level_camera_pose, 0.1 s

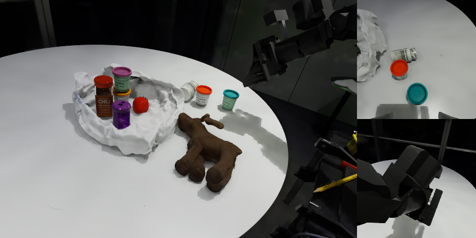R 248 240 585, -60 64 49, 64 1 77, 73. Camera 360, 8 56 82, 99 -14 0
R562560396440564549564501577073

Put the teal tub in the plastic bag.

R561563397440564548563500578073
